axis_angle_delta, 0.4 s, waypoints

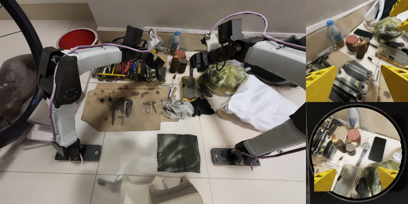R 441 -226 171, 60 24 -76, 36 -93 -1, 94. L 480 -7 152, 42 -74 -53, -86 -51 2, 94. Camera -33 3 613, 46 2 -89, 3 -100 -1

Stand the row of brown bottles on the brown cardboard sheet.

right position: 0.5 0.6 -0.8; rotation: 0.13 -0.89 0.44 1.0
left position: 0.3 -1.5 -1.2; rotation: -0.51 -0.55 -0.67 2.7
